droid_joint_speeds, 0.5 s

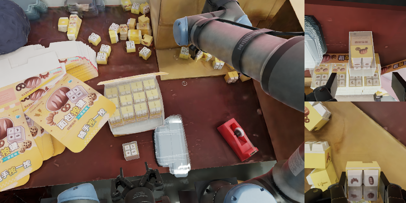R joints -78 -111 -101 -57 90 -209, 600 -283 78, 0 0 -100, -64 77 0, 42. L joints -163 -72 -153 -35 135 104, 137 24 122, 71 9 -69, -12 99 1, 72. Camera 72 3 747, 42 -9 -90, -10 -99 5

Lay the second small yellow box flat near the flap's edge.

[0.12, 0.46, -0.71, 0.36, 0.14, -0.72, 0.98, 0.00, 0.00, 0.00, 0.00, 0.00, 0.00, 0.18]
